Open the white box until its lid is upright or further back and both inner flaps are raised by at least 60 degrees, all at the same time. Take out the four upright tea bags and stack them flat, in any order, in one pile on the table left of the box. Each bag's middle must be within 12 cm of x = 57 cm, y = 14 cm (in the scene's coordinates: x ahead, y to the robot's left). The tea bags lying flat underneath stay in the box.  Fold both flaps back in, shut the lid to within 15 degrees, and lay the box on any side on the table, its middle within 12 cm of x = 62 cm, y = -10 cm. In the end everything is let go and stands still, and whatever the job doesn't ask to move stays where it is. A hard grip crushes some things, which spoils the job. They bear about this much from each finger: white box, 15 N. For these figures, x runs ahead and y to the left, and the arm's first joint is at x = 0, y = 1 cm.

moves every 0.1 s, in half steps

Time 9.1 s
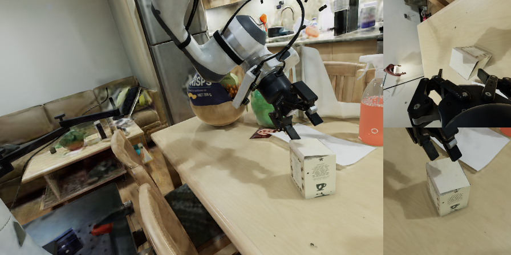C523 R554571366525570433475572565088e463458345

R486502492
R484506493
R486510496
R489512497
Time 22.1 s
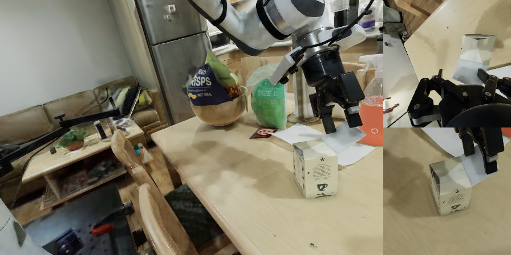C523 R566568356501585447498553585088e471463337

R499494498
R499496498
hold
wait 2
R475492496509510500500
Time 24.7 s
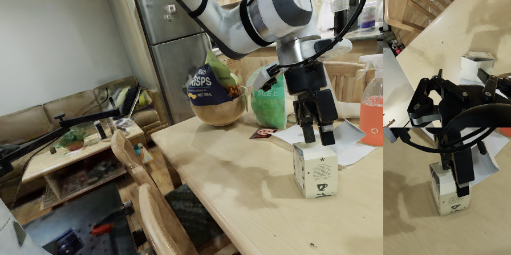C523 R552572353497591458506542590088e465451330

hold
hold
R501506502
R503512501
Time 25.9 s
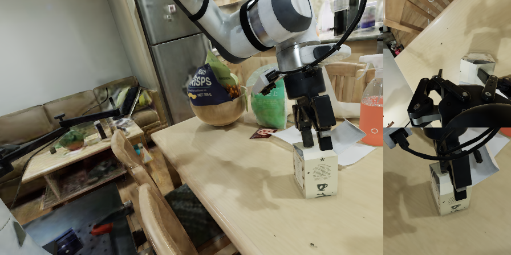C523 R551575353497591458506542591088e466451330

R510516494
R511514496
R510512497
R510512497
R510512497
R510512497
R510512497
R510512497
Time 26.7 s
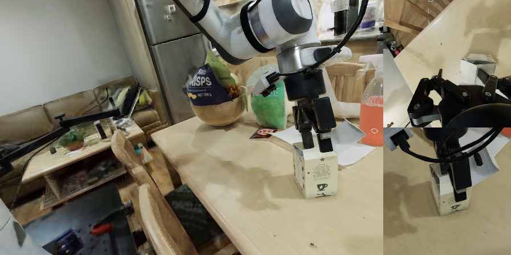C523 R551576353496591458506542591088e466452330

R511508496
R511504496
R511500499
R512496500
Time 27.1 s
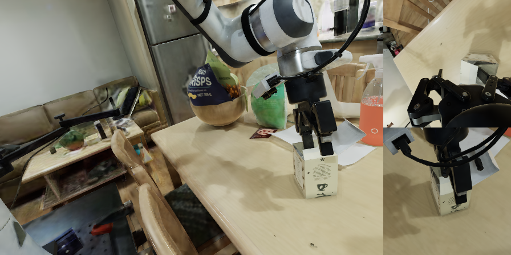C523 R551577352496591458506542591088e466452330

R512496500
R512496500
R510496501
R510496501
R510496501
R507498501
R507498501
R505498502
R505498502
R505498502
R507496501
R505498502
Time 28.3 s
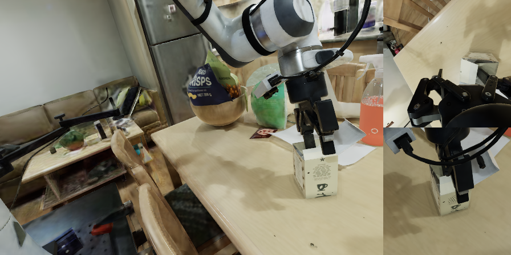C523 R552577353497591458506542591088e466452330

R503498501
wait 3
R503498496
R501498493
R500498491
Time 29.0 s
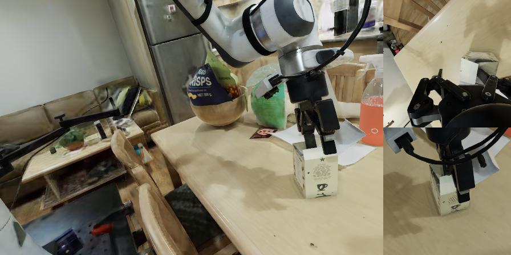C523 R553577352497591458506542590088e467453330

R499500489
R497498490
R497498490
R495496491
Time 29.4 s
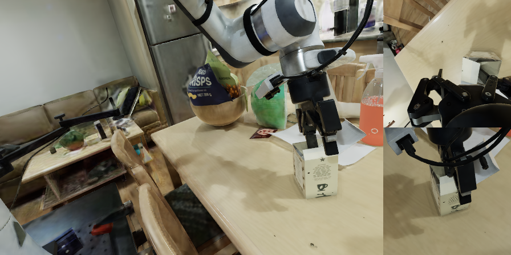C523 R553577351497590457506543590088e467453330

R495492491
R495488491
R494484490
R494478490
R493474488
R494466485
R492462482
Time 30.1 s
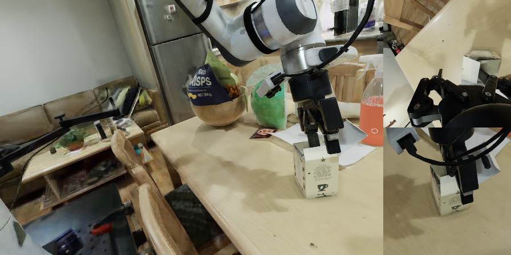C523 R554575351498590457507543590088e466452330

R488460479
R485460477
R480462472
R475464468501498506500
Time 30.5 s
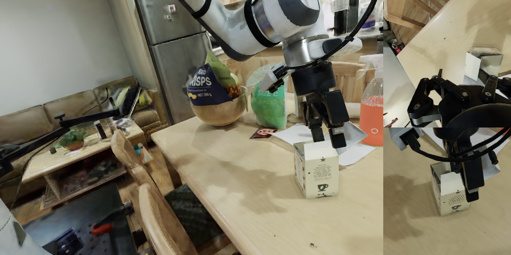C523 R556572349500591458508542590088e465450329

R471466466501500506500
R470468464499500507500
R469470465499498507500
R468472463499498507500
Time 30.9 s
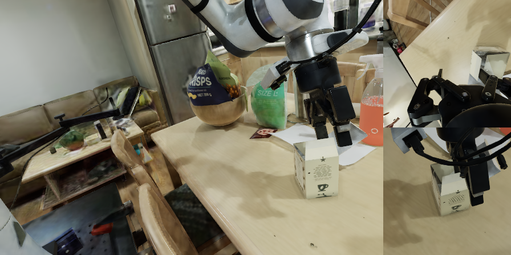C523 R556569346499590457508543590088e464449327

R468476463501498506500
R467480461501498506500
R469486462501498506500
R470492464503498505500
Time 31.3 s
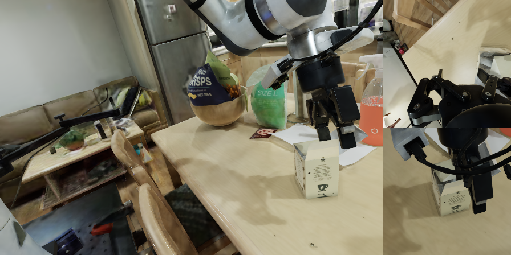C523 R555568342498590456508544590088e463447326

R473498469503498505500
R475500473503496505500
R478500478504496503500
R480502481504496503500
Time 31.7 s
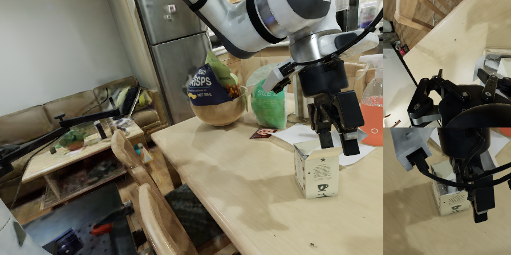C523 R554570339497590456508544590088e463447325

R480504481
R481504483
R480502486
R482498489
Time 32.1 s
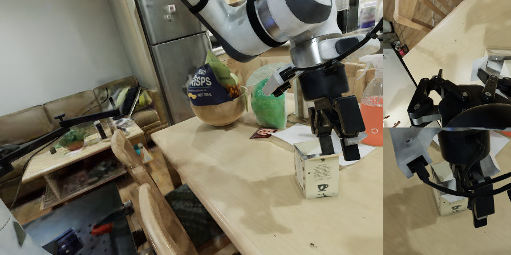C523 R553571337497590457508544590088e463447325

R483496491
R486494492
R486492492
R486492492
R486492492
R486492492
R486492492
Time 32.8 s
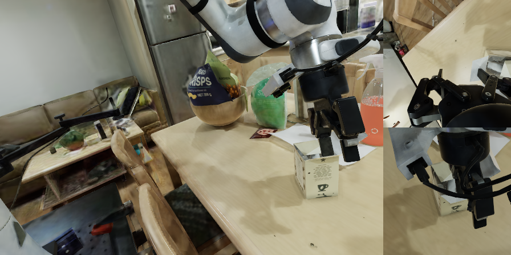C523 R553571337497590457508543590088e463447325

R486492492
R488492495
R490494499
R495496503
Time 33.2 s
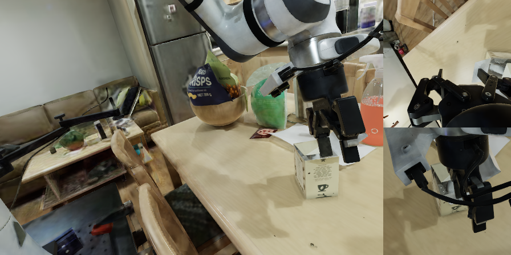C523 R552570336497590457506543590088e462445324

R496500505
R498502505
R500502504
R500502504
R501502506
R501502506
R501500506
R501500506
R501500506
R501502506
R500502504
R500502504
R504494528516502500500
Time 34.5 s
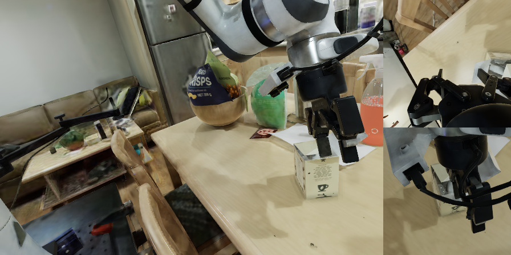C523 R551570336498591458506542590088e462444323

R507488549531502498500
R508482567543504499500
R505478570547506499500
R505478573550506499500
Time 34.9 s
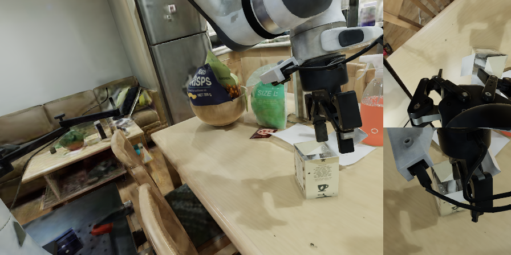C523 R554568345500597476507524597088e460443320

R503482574550506499500
R502488572550504499500
R502492572550504499500
R504494571552502498500
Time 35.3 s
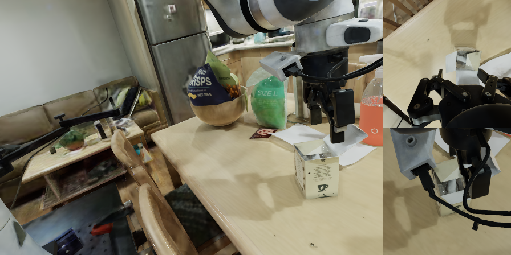C523 R555565355501600500508499600088e459441315

R505496570552502498500
R506498568552502498500
R508500567552502498500
R506506552537502500500
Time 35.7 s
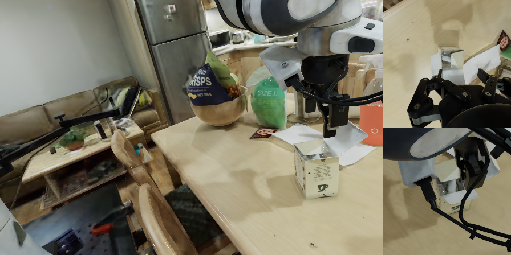C523 R556564363504597524508476597088e460441309

R508520543535502501500
R512528542535502501500
R511532540535502501500
R512534530531502501500
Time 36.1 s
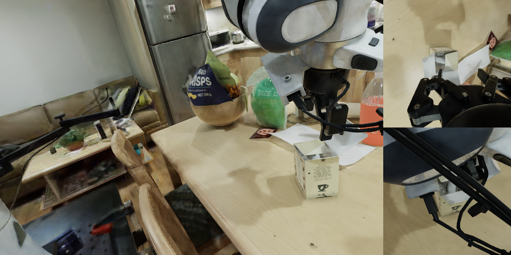C523 R556566366505593537507463593088e462443305

R512532525524504502500
R513528523522504502500
R511524524520504503500
R510522522520502503500
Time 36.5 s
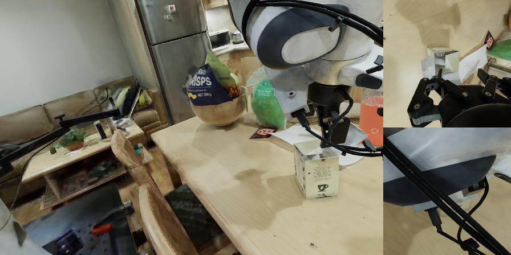C523 R557570367505590543507457590088e464446301

R511522519517504502500
R511516519515504503500
R511512519513504502500
R509506520511504503500
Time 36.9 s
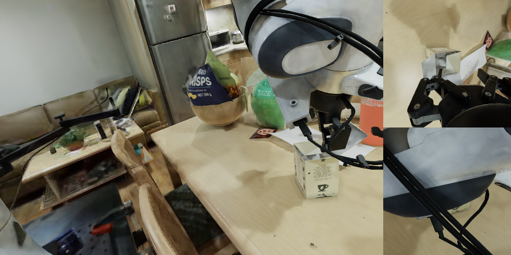C523 R557572367505589546506454588088e466448299

R509504520509504504500
R508504518509504504500
R508504518509504504500
R510504517508504502500
R510504517508504502500
R510504517508504502500
R508504518509504504500
R507504517509504504500
R509504516508502502500
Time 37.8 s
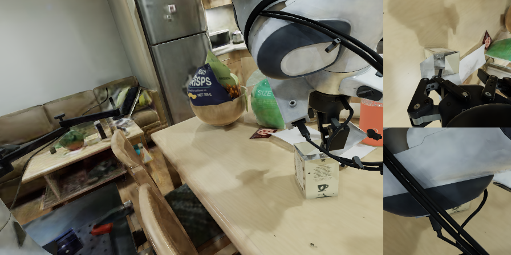C523 R557572368505588547507452588088e466448299

R510504513506502503500
R511502512505502502500
R511502512505502502500
R511502512505502502500
R511502512505502502500
R511502512505502502500
R510502510505502502500
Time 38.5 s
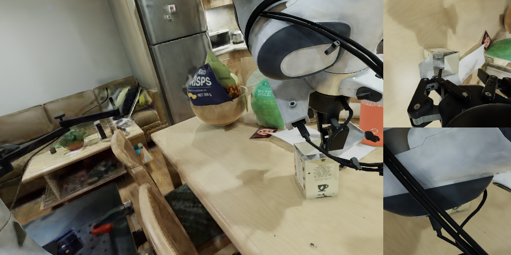C523 R557572368505588548507452587088e466448299

R509502508
R507502505
R505500504
R504498503
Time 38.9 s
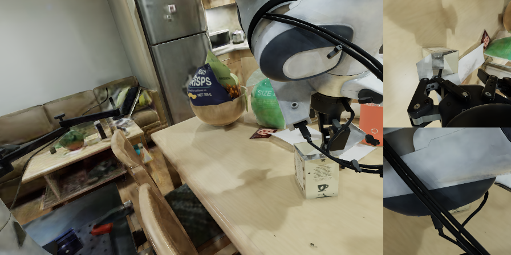C523 R558573369505587549508451587088e467450299

hold
hold
hold
hold
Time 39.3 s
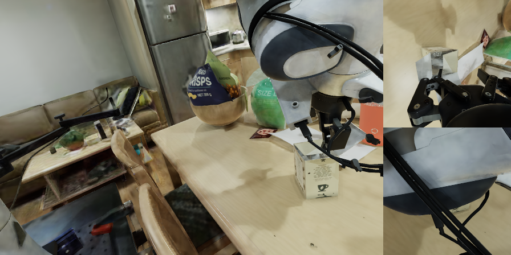C523 R558572369505587550508450586088e467450299

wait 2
R501510502501502502500
R505518504
R504524507500504500500
R505526509
R507520508
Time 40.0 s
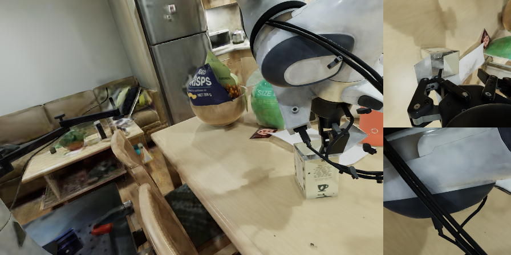C523 R558575370505586550509449586088e468451298

R507520508
R508518507
R507516505
R507518505
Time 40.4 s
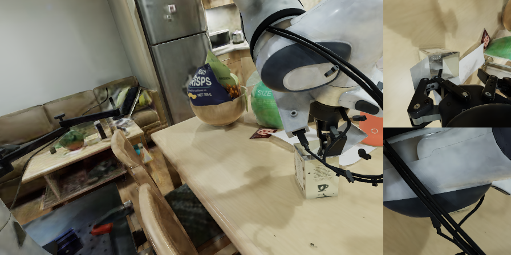C523 R558577372505586551510449585088e470453298

R507520505
R507516501
R508514498
R507510496
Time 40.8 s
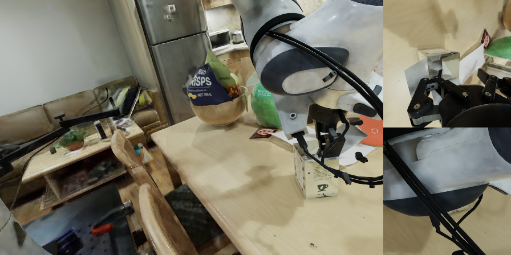C523 R558578373505586552510448585088e470454299

R507508496
R506508494
R506508494
R506508494495502498500
R506508494495502498500
R506506494
R506506494
R506506494
R506508494
R504508495
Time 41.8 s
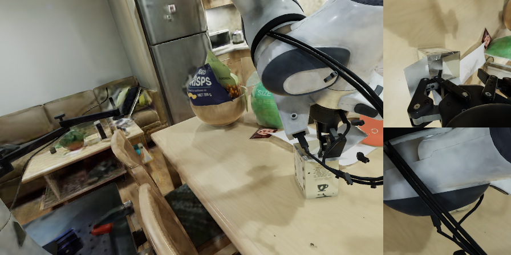C523 R559579372505586551510449585088e470454299

R503506496
R503504496
R504504495
R504504495
R504504495
R503504496
R503504496
R503502496
